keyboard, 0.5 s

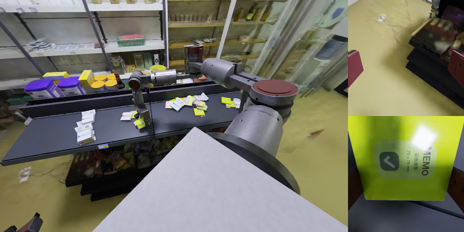R -198 649 535, 0 100 -2, -57 2 82, 76. L -707 793 -8, -58 66 48, 64 1 77, 84. Base. Head -49 49. Camera 700, 1 74 67, 100 -2 0

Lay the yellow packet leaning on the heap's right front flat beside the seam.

R> d1 f28 s1 x12
